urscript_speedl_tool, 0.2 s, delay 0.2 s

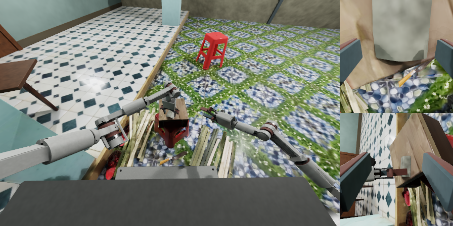R 221 562 451, -57 41 72, 49 87 -11, 55. L 13 703 535, 5 99 14, 94 0 -34, 75. Base. Camera 1095, 1 79 61, 100 -2 0

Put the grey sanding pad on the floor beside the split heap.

speedl(in_tool([0.000, 0.000, 0.000, 0.00, 0.00, 0.00]), a=5) # right
rq_move(73) # right
speedl(in_tool([-0.001, 0.006, 0.018, 0.00, 0.00, 0.00]), a=5) # left
rq_move(14) # left
set_base([0.000, 0.000, 0.00])
